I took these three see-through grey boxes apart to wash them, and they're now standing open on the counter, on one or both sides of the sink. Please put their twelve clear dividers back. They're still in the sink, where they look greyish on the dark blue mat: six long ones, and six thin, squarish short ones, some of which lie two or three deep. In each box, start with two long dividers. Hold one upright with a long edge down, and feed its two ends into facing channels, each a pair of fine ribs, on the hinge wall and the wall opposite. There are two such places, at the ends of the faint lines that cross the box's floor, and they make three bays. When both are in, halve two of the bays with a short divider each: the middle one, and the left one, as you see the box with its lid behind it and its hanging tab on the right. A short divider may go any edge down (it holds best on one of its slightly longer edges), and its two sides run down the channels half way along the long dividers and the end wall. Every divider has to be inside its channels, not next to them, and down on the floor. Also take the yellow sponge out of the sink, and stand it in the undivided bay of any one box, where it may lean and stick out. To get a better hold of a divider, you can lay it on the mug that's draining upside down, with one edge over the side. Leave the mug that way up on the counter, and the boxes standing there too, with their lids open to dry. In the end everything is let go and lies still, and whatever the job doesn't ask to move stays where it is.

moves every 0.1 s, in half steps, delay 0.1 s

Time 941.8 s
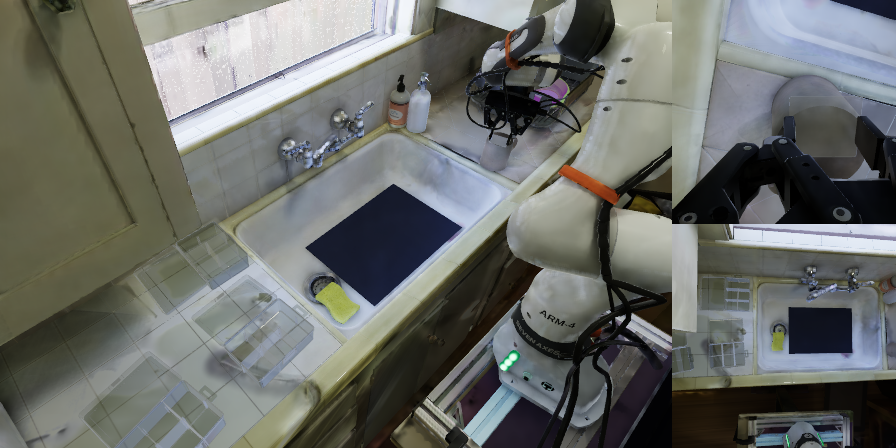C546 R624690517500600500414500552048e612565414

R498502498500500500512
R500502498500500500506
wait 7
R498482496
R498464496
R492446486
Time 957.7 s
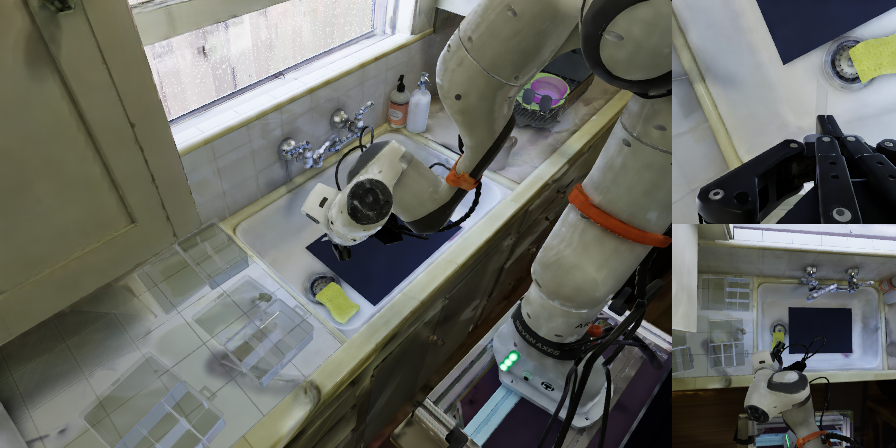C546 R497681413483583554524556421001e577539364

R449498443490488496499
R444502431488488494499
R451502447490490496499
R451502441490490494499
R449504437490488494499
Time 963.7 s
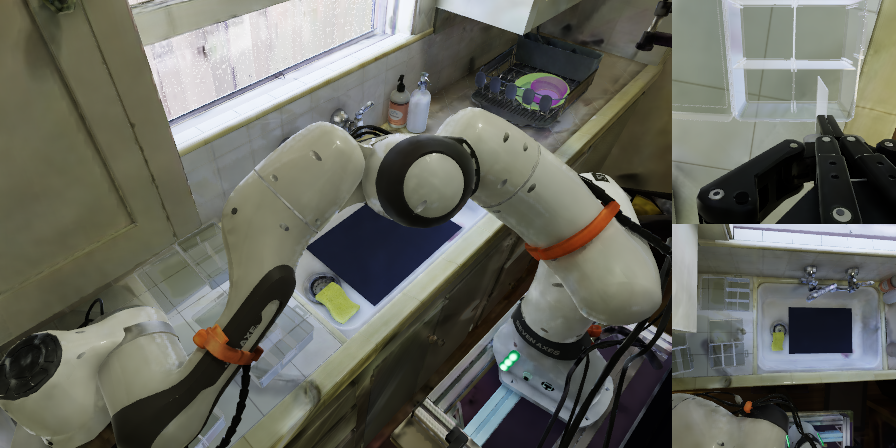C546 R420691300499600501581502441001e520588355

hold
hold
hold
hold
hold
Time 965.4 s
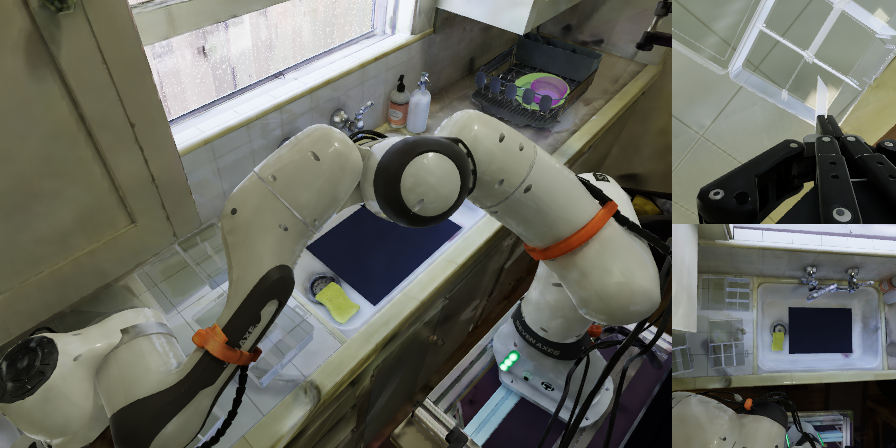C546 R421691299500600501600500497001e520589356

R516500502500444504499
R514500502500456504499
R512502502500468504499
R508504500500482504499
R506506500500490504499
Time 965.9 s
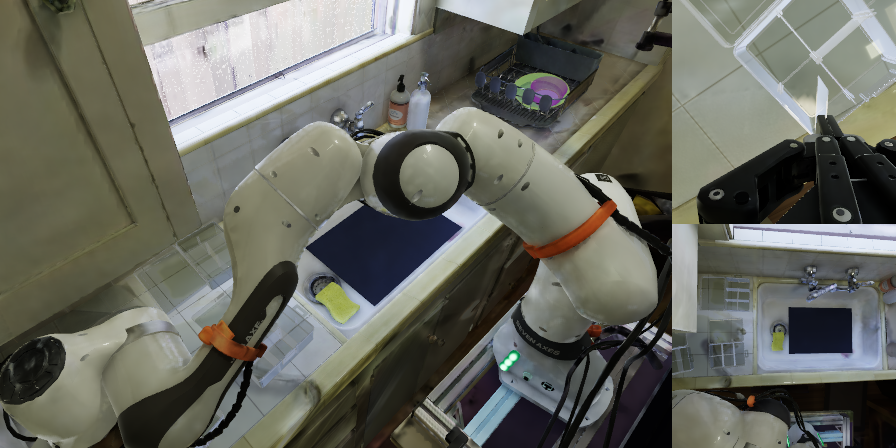C546 R422692300500600501598499522001e520589358

R506508498498494504499
R504510498498496504499
R502512498
R502512498
R500514498498496504499
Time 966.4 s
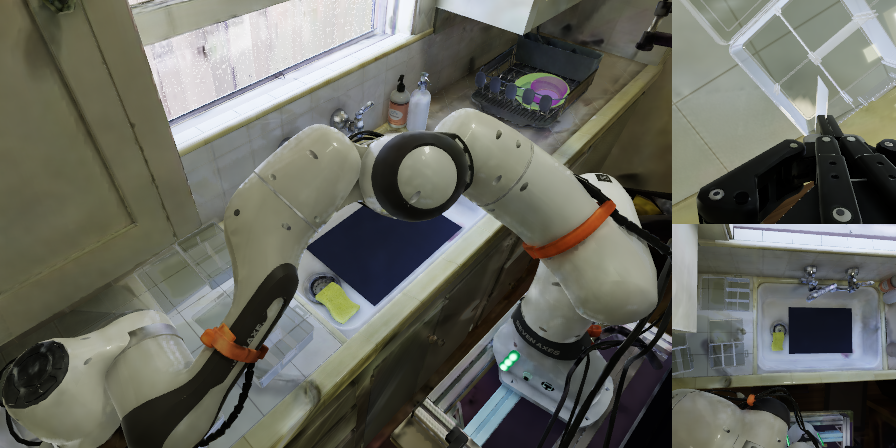C546 R423694300501600501597498523001e520590358

R498514498498498506499
R496518498498498506499
R494520498498498506499
R494522498498498508499
R492522500498498508499
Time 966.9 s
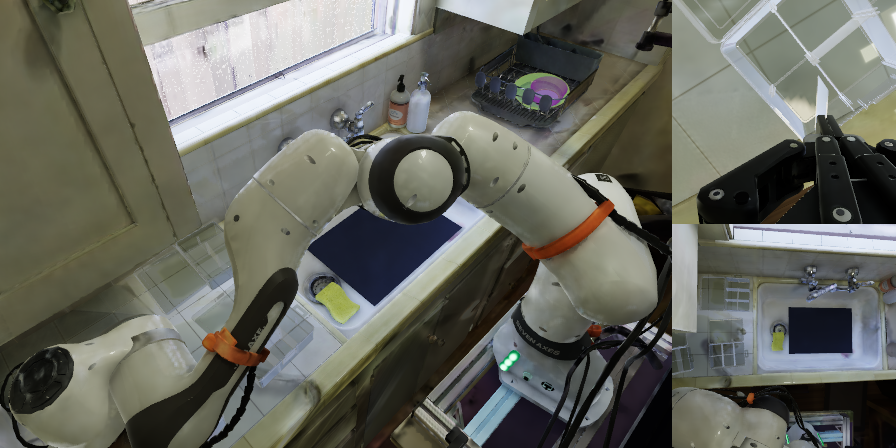C546 R424697300502600501597498524001e519592358

R492522500498500508499
R492522500498500508499
R492520500498500508499
R494516500498500508499
R496510502498500508499
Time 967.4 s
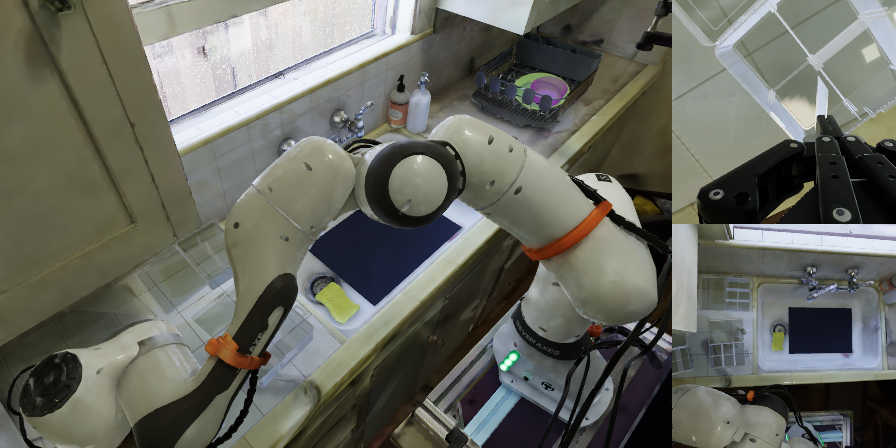C546 R424701300502600501597498524001e519593359

R498504504498500508499
R500502506498500508499
R504500508500500506499
R506500510500500506499
R506498510500498506499
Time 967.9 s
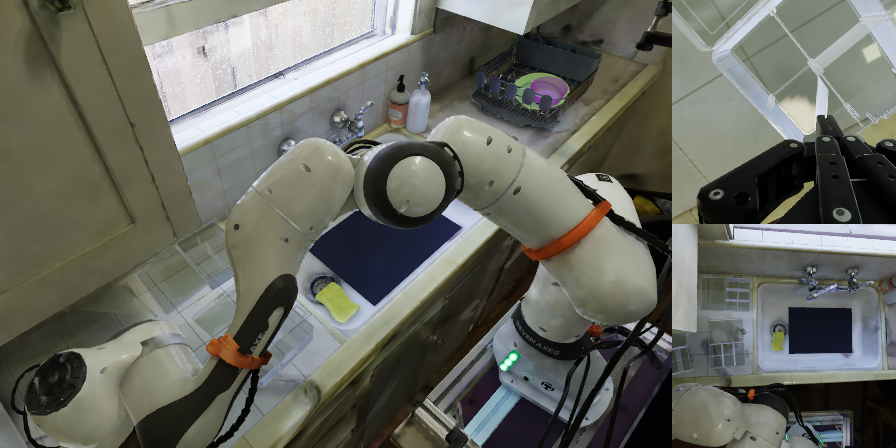C546 R424702301502600501597498524001e519594359

R506498508500498508499
R504496506500498508499
R504494504498498508499
R504492504500500508499
R504492502500500506499
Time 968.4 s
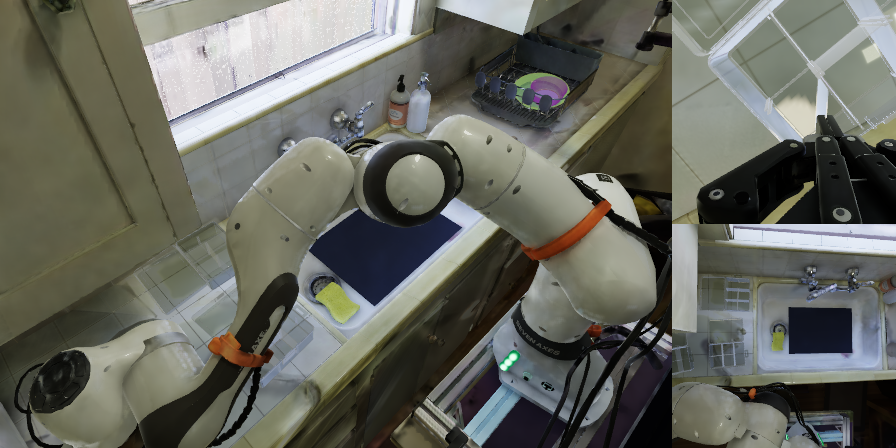C546 R424703302501600501597498524001e519594360

R506492502
R510492500
R510494498
R508496498
R504500498
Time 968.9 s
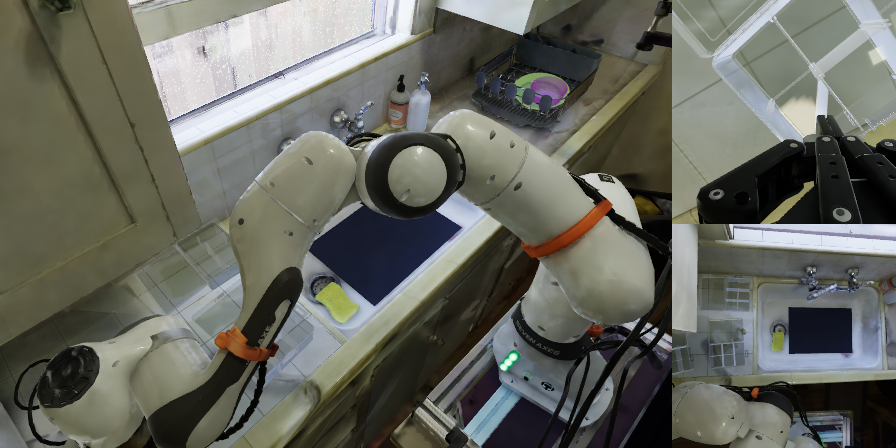C546 R425702302499600500597501525001e519592362

hold
hold
hold
R496502500
R496502500
R496502500
R496502500
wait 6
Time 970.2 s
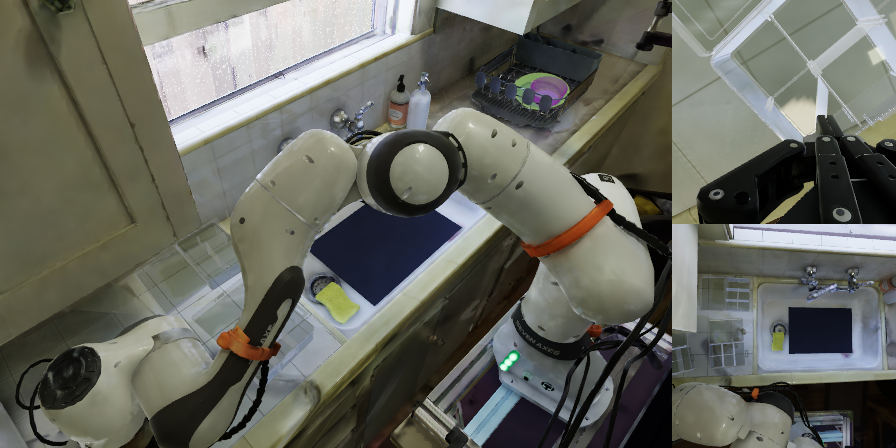C546 R425702302499600501597501524001e520591362

hold
R500504498
hold
hold
hold
hold
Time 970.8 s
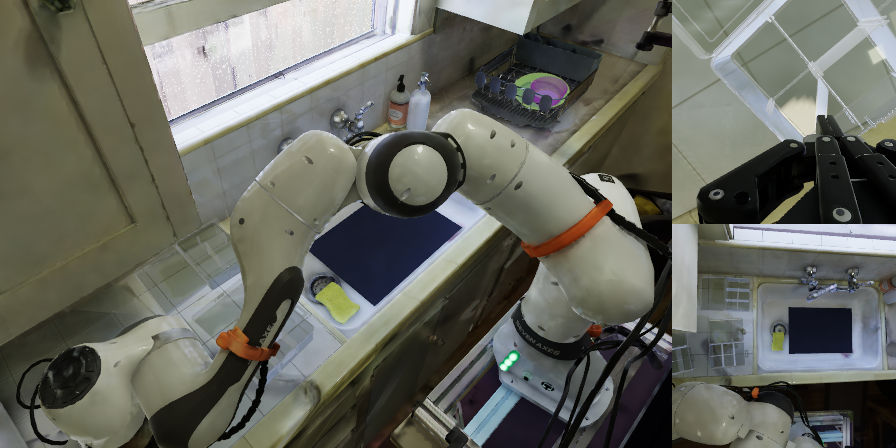C546 R425702302499600501597501524001e519592362

hold
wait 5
R498496498500498500499
R496492492498496500499
R494480492
R496468492
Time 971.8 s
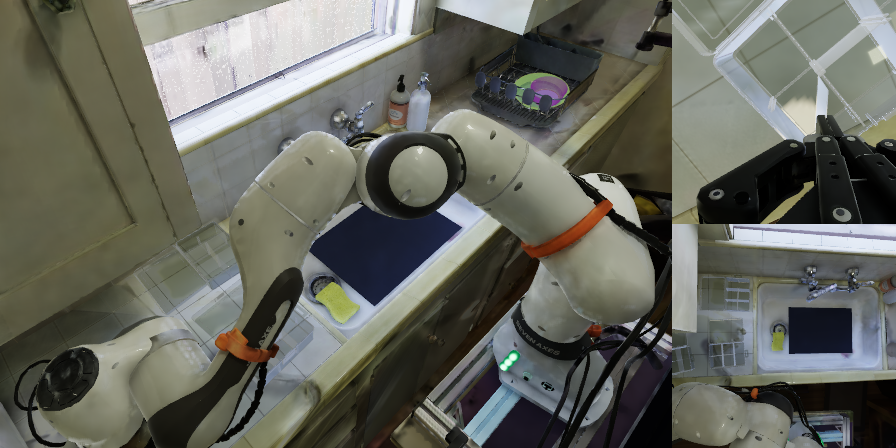C546 R425702302499600501597501524001e519592361

R498458494
R502450496
R506446498
R508442500
R506452504498512498499
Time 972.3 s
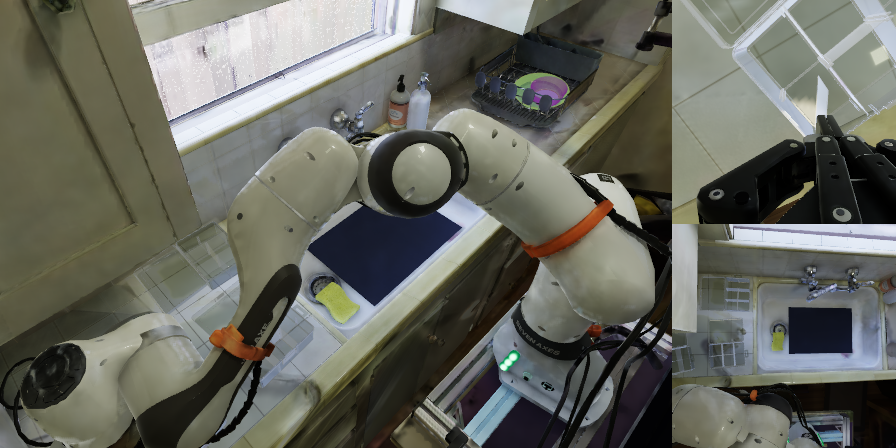C546 R423696300498600501597502525001e520591361

R504464508498526498499
R500476512498542498499
R498486512498552498499
R496492514500556498499
R494492512500558498499
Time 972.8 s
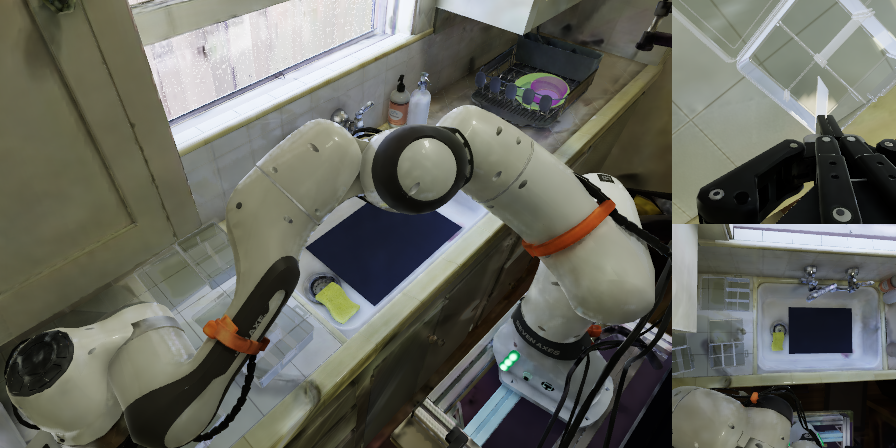C546 R421692301498600500600502507001e520589360

R492492510502558498499
R492490508502560498499
R492490508500560498499
R490492508500560500499
R490492510500558500499
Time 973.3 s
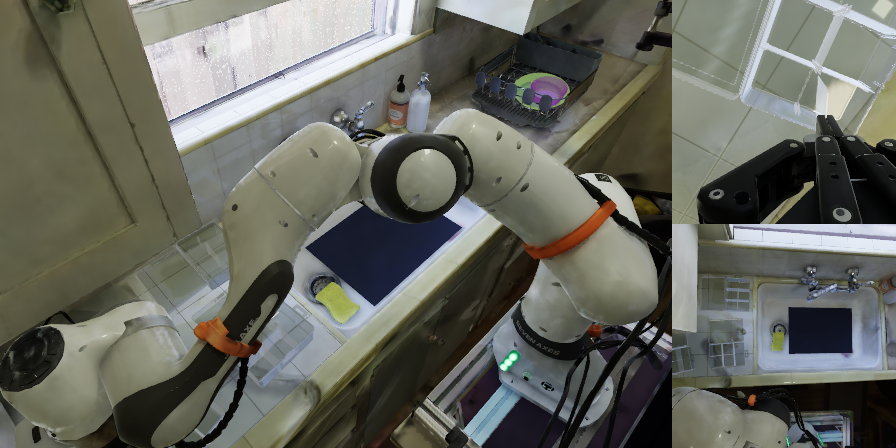C546 R419692303499600501595501470001e520590358

R490494512500558498499
R494496508500546498499
R496500506500536498499
R500504502500522498499
R504508500500514498499
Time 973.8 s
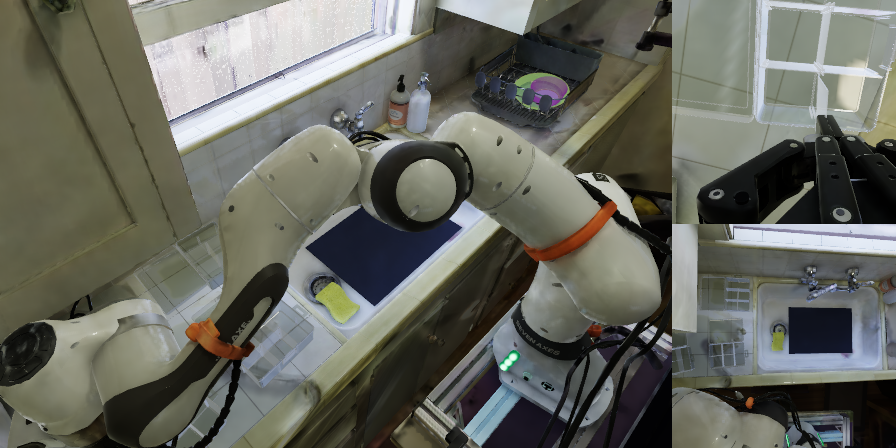C546 R416692305499600502585502448001e520590356

R504508498498510498499
R504506498498508498499
R504504498498508498499
R504504498498506498499
R504504498498506498499
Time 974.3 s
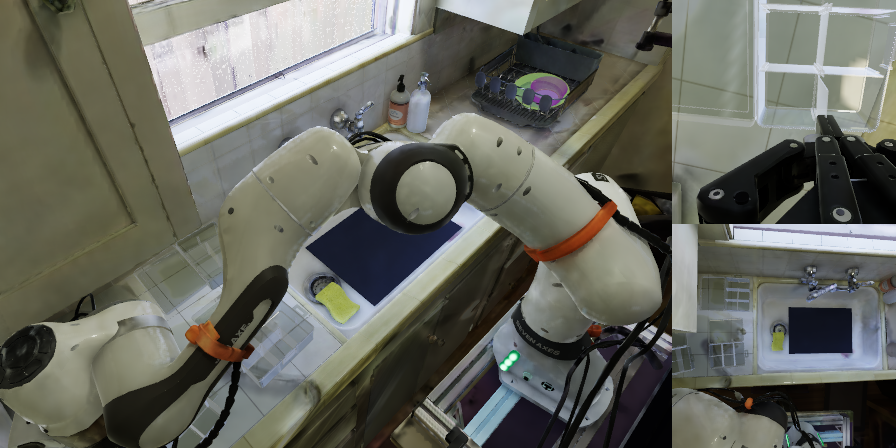C546 R416692305499600502584502446001e520591356

R504504498498506498499
R504504498
R502502498
hold
hold
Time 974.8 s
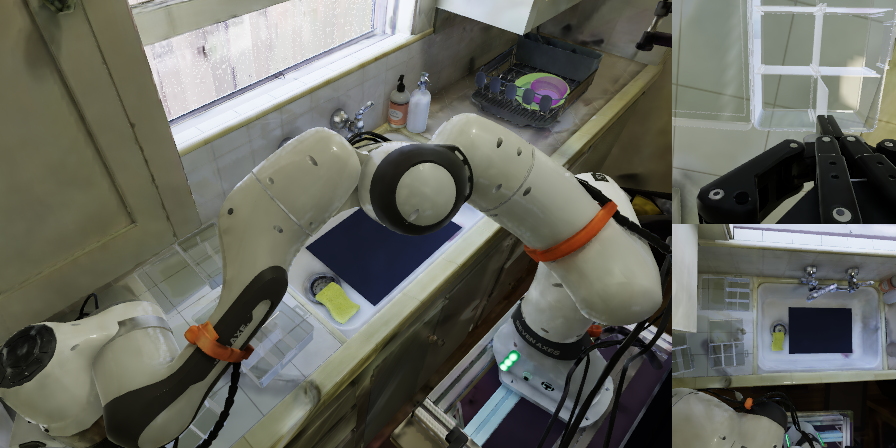C546 R417693305500600502583501444001e519591355

hold
hold
R498500500
R498502498
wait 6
R500502500
hold
hold
hold
hold
R500502500
R500504500
hold
hold
hold
hold
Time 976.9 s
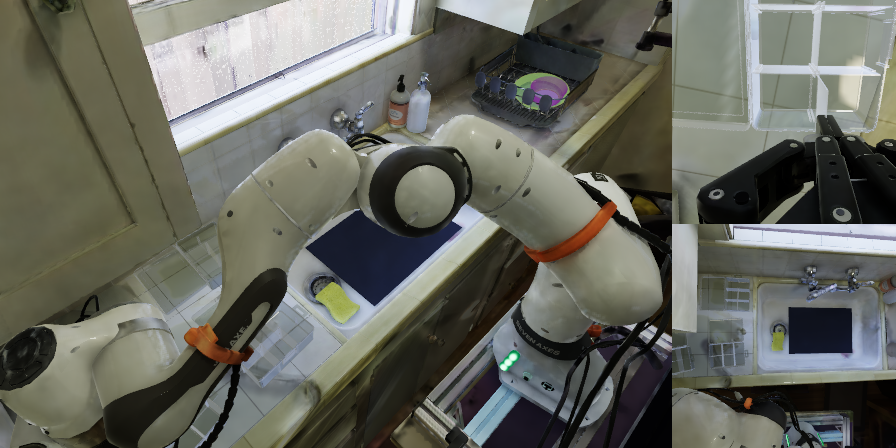C546 R417694304500600501583501444001e519591355

hold
hold
hold
hold
hold
hold
hold
R500502500
R500504500
hold
hold
hold
hold
hold
R498500502
R498502502
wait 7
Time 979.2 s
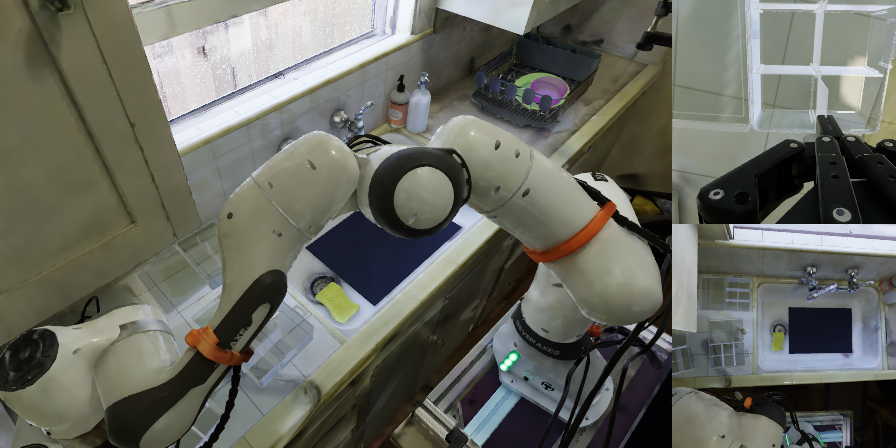C546 R417695304500600501583501444001e519592355

hold
hold
hold
R500502498
R502504498
R502504498
hold
hold
hold
hold
R500502502
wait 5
R502504500
R502504500
R502504500
hold
hold
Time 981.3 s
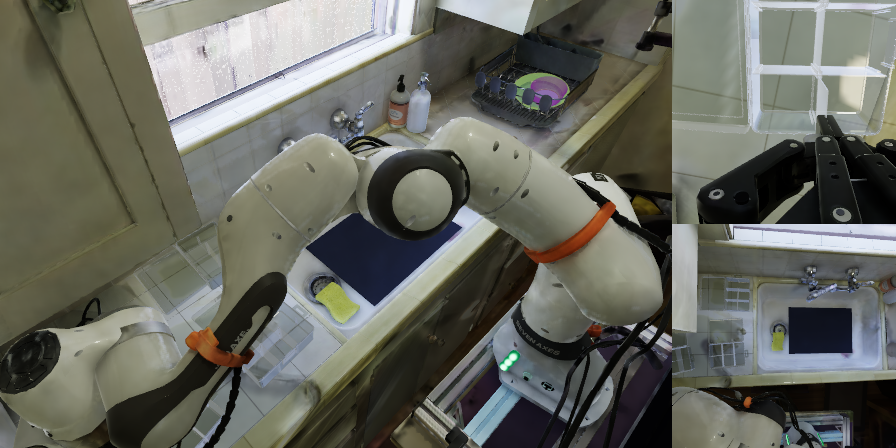C546 R417696304500600501583501444001e519592355

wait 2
R502502502
R502506502
R502508502
R502510500
R502508500
R502506498
hold
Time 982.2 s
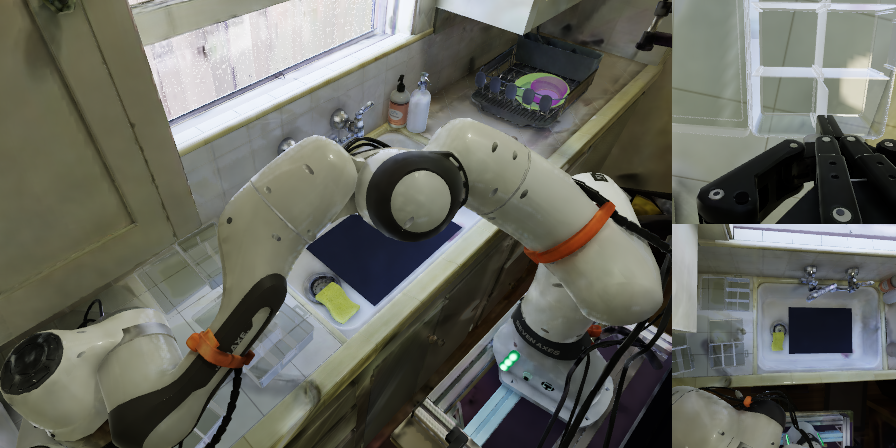C546 R417697305500600501583501444001e519593355

hold
hold
hold
R502502500
R500504498
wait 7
R498502502
R498502502
R500502500
hold
hold
hold
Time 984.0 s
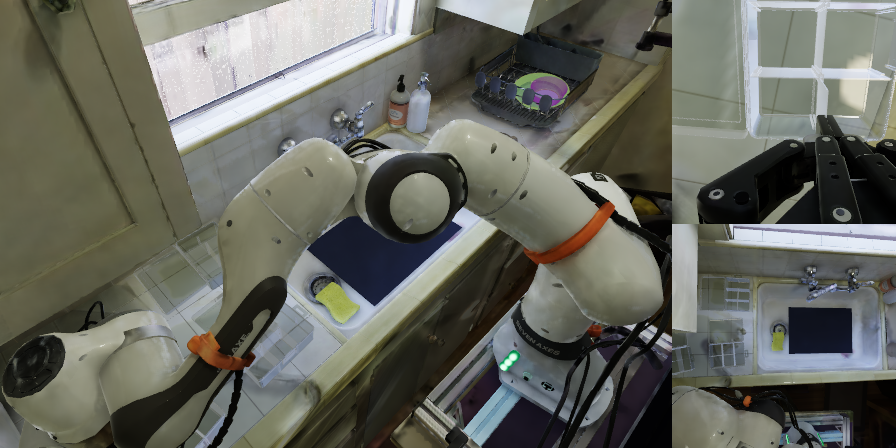C546 R417698304500600502583501444001e519593355

R498502498
R498504498
R498504498
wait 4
R498506500
R498512500
R500516500
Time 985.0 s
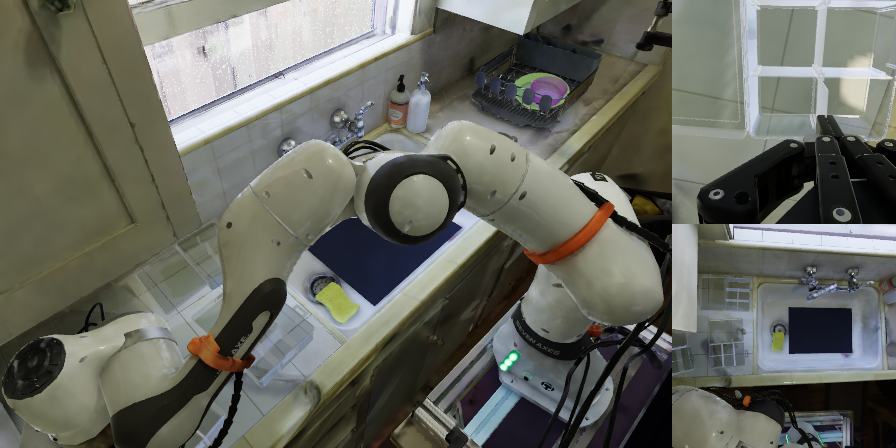C546 R417699304500600502583501444001e518594355

R498520500
R498522500
R498520500
R498520500
R498518500
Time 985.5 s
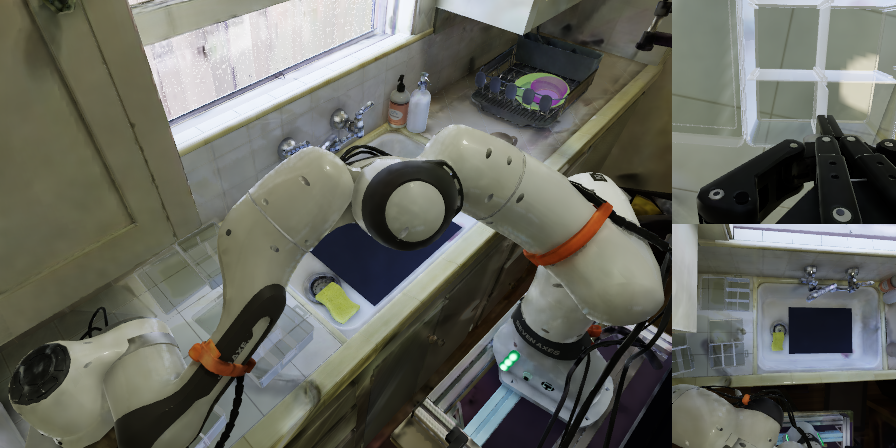C546 R417703304500600502583501444001e518596354

R498514500
R498512500
R498512500
R498510500
R498508500
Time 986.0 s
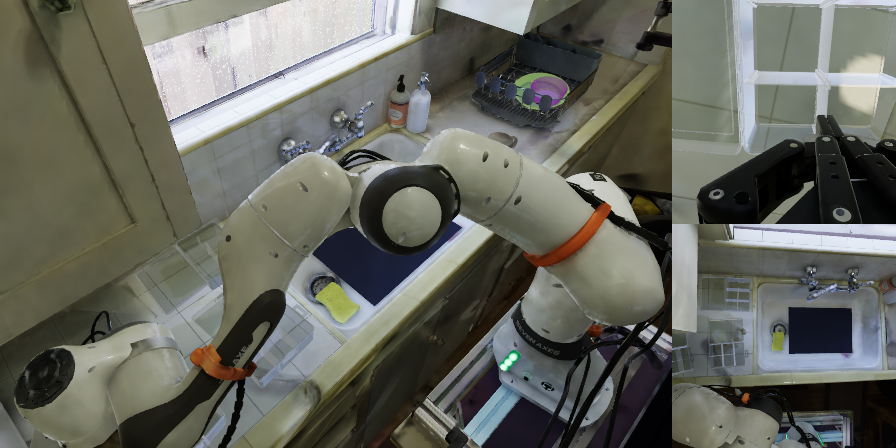C546 R417705304500600502583501444001e517598354

R500506500
R500506500
R500506500
R500506500
R500506500
R500506500
R500506500
R500506500
R500506500500500500517
R500506500500500500517
R500506500500500500514
hold
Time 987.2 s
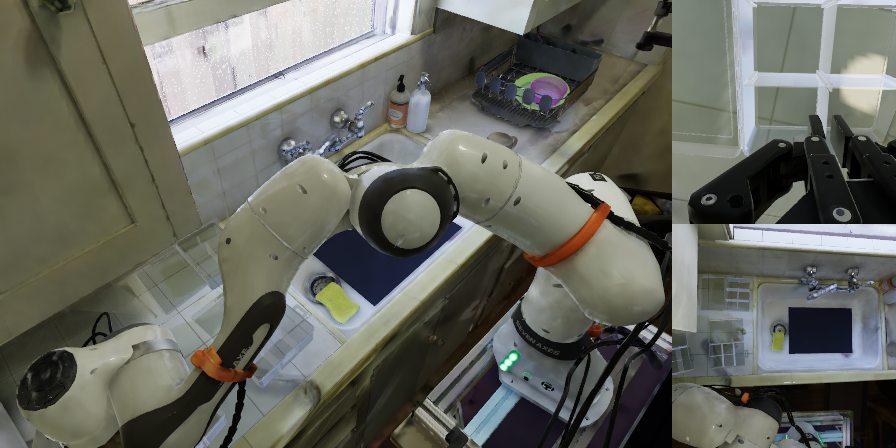C546 R417707304500600502583501444016e517598354

R498490500
R498486500
R500488500
R504490500
R506494502
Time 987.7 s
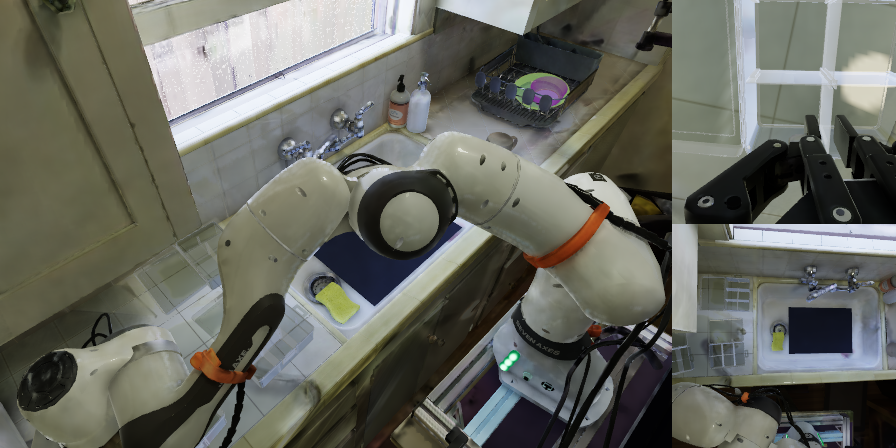C546 R416707304499600501583502444018e517599354

R508494502
R508494502
R508472502
R508450502
R514432506
R520424512500504496500
R545440533502512496540
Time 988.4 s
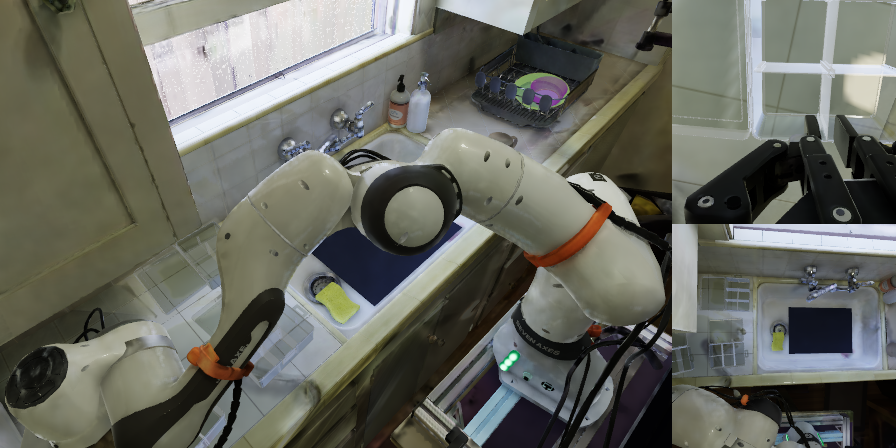C546 R415699304498600502583503444018e518595354

R569460552502520494540
R581478558504522492540
R591490564504524492540
R595492564502526494540
R597494562502528496537
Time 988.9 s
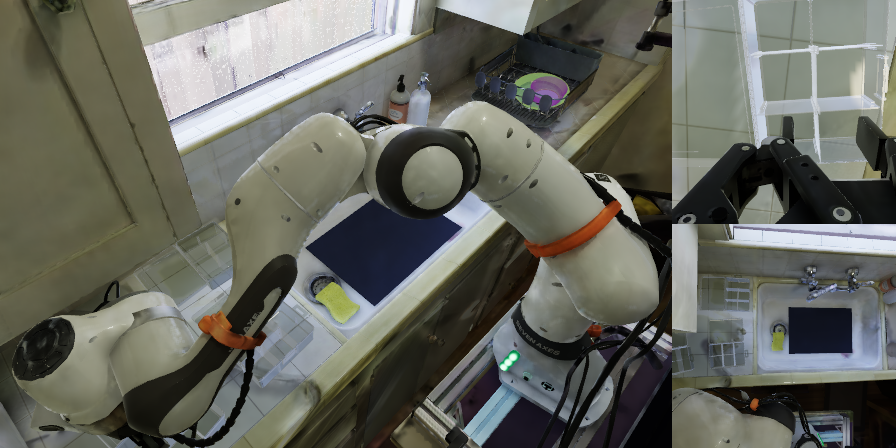C546 R424694313502600507575503434060e522584360

R579494548500522498527
R581492548502522498518
R583490550502524496508
R589490556502528496500
R573490544500522498500
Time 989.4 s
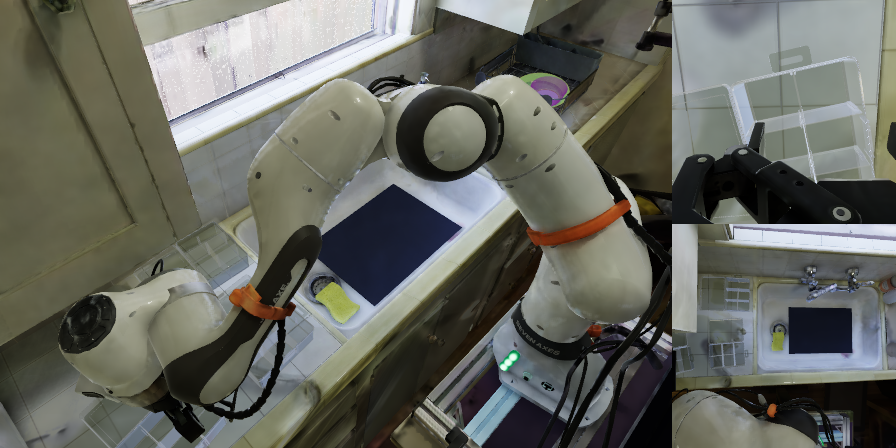C546 R435693322505599510565504424088e528575365

R573490548500522498500
R577490550500524498500
R585490556502528498500
R569490544500522500500
R571490546500522498500
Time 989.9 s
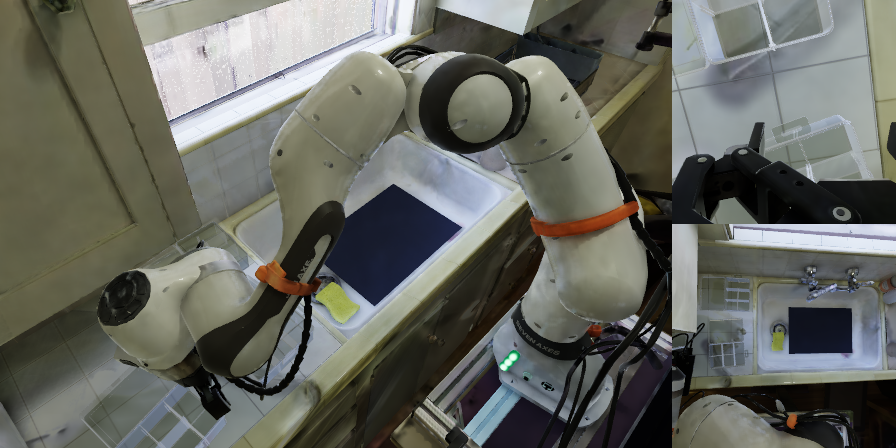C546 R448692334510599512552505415088e535567369

R575488546500524498500
R583488552502528498500
R565490539500522500500
R569488544500524500500
R571488546500524498500
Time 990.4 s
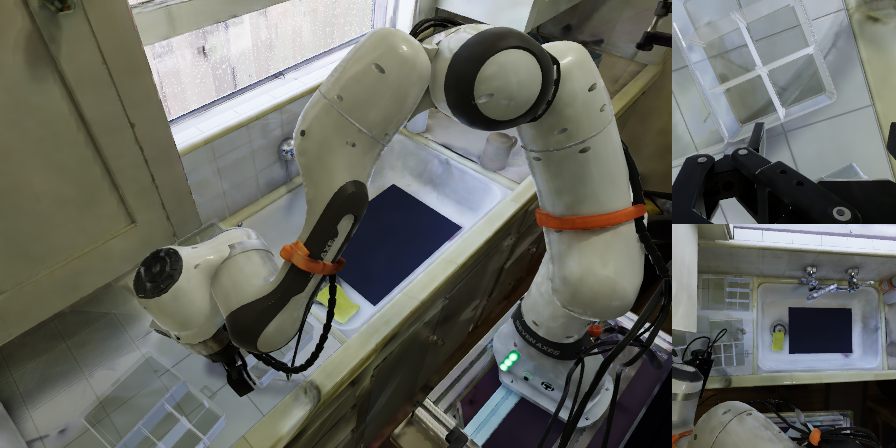C546 R459691343514598513540506409088e542560371

R579488554502528498500
R563490539500522500500
R565490541500522500500
R569488544500524498500
R577488552500528498500
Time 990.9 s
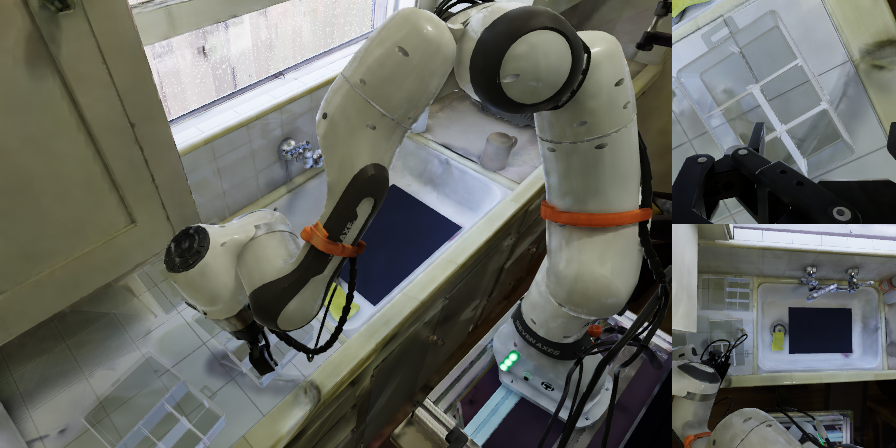C546 R470691353520597513526507404088e549554372

R559490539500522500500
R559490545500524500500
R561492549500526498500
R565494555500530498500
R567498566502532496500
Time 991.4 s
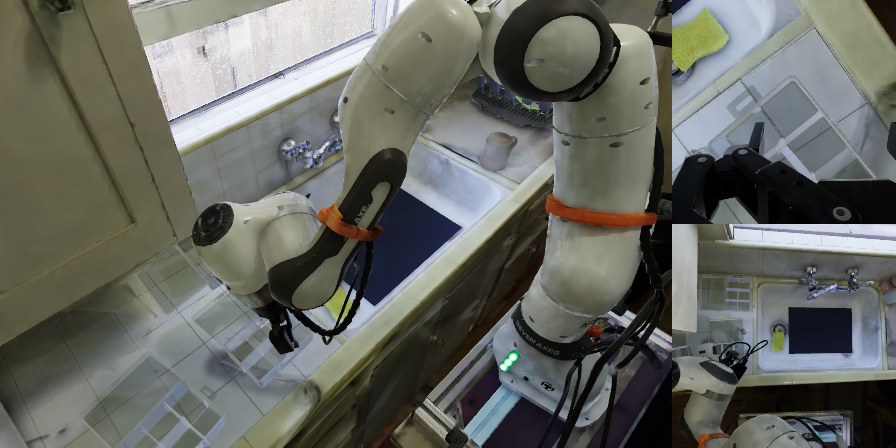C546 R480690362525596511513508401088e554550373

R564500569502534496500
R559502565500532496500
R552504567500534496500
R550506569500536494500
R543508563500534494500
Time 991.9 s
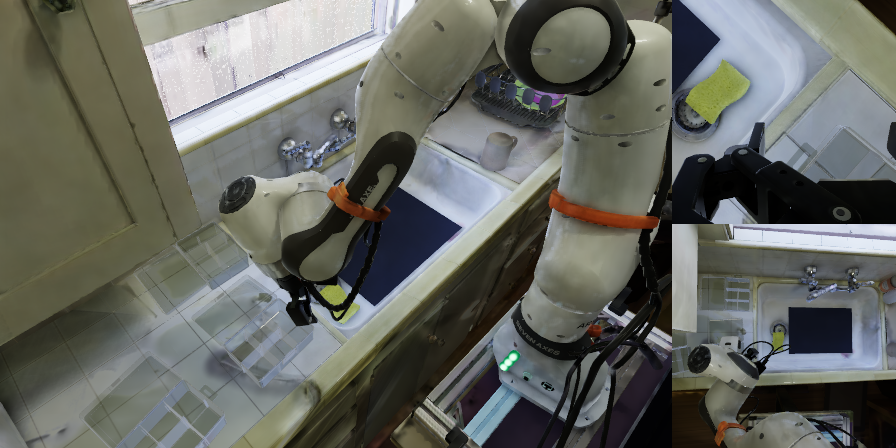C546 R491691378532595507491510401088e559548375

R538510567498536494500
R534514569498538492500
R529516563496536492500
R518522566496536490500
R508528568494538490500
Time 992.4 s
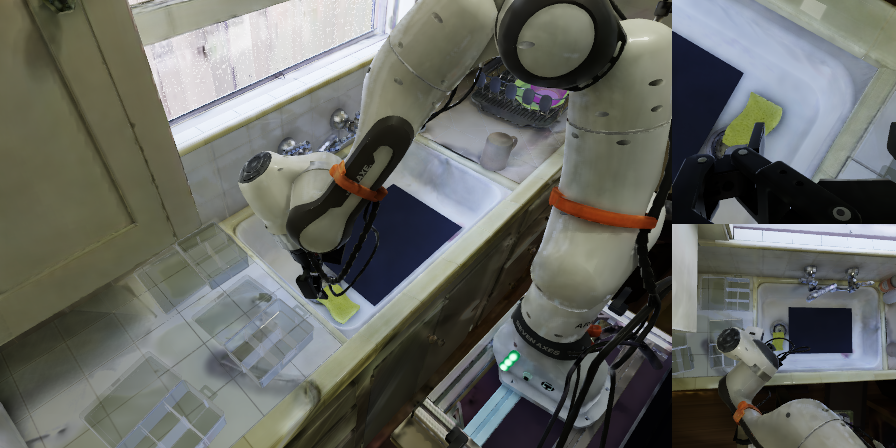C546 R499693393536593501470513406088e560549379

R499532562492536490500
R495538566490538490500
R492542572490540490500
R488540568490538492500
R486546570490538492500
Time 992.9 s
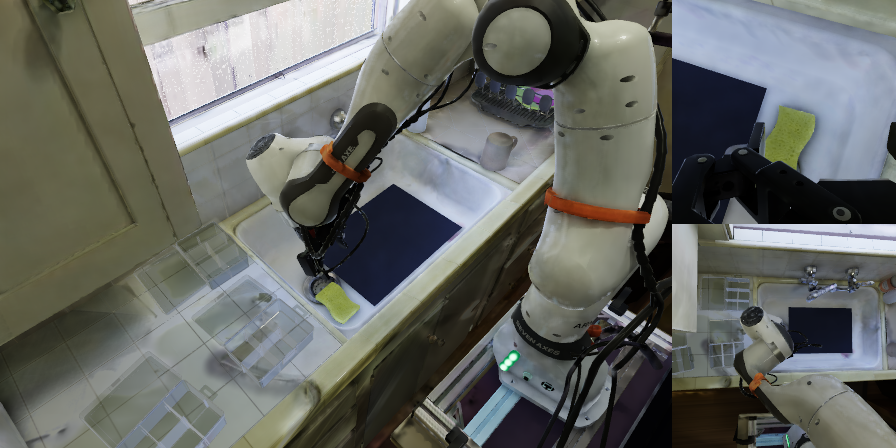C546 R502697406541591493452515413088e558554387

R486552570490538492500
R485548556490532492500
R483560552490530492500
R479570548490528494500
R479560532490522496500
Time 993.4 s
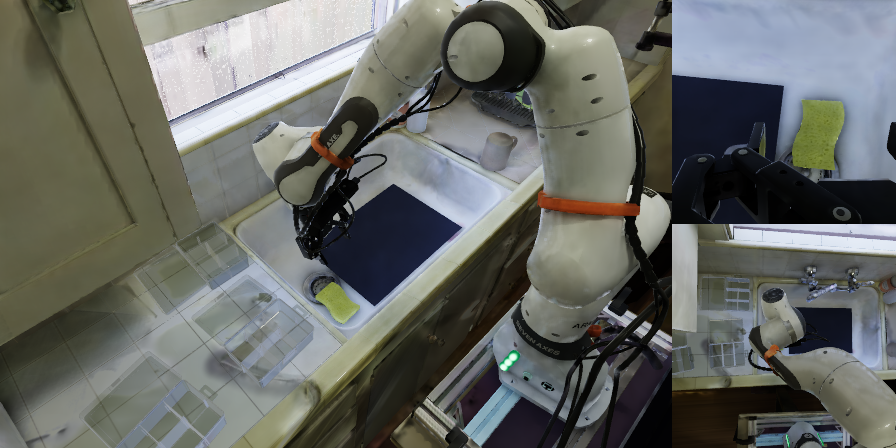C546 R502704420543589483436516425088e554563397

R475574525490518496500
R474584521490514498500
R476572513492510498500
R474582509494508498500
R472592507494504500500
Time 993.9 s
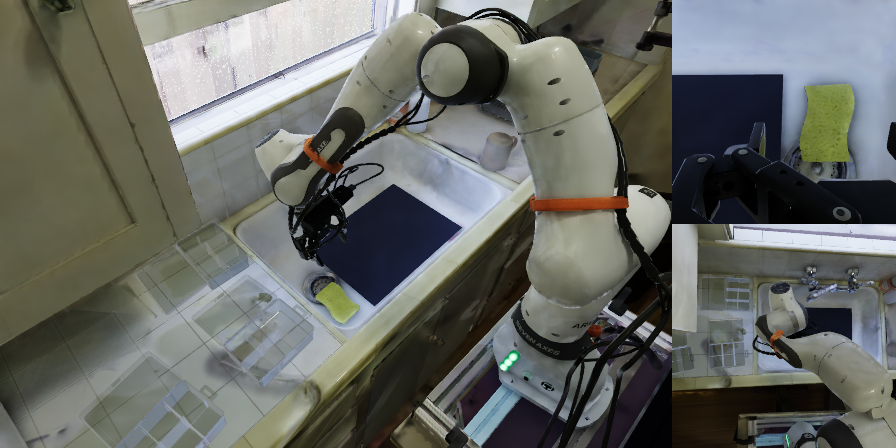C546 R500715425542588477430515430088e550573404

R474582507
R472590509
R472590511
R472588513
R476570511
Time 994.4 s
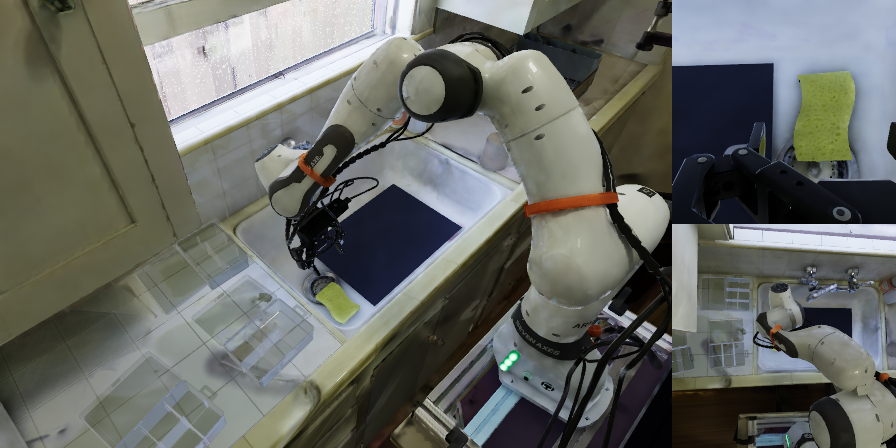C546 R498727426543587474429514431088e546583408

R478564509
R480556510
R480552510
R482550508
R484548508
